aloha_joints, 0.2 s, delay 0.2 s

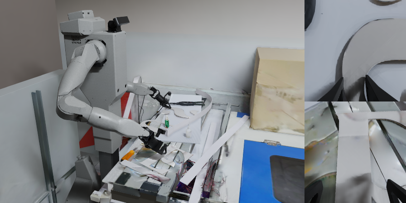R joints -21 -62 51 92 -29 -16 41, 506 -274 43, 22 61 -76, 92 -38 -4, 86. L joints -38 16 21 -112 32 32 -8, 349 490 24, 70 23 -67, 33 -94 2, 30. Camera 953 -1662 890, -32 88 -34, 94 34 0
[-0.658, 0.286, 0.371, -1.961, 0.559, 0.566, -0.136, 0.33, -0.360, -1.076, 0.886, 1.612, -0.502, -0.279, 0.709, 0.96]

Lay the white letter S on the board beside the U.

[-0.658, 0.287, 0.370, -1.962, 0.554, 0.563, -0.138, 0.67, -0.360, -1.076, 0.886, 1.612, -0.502, -0.279, 0.709, 0.97]
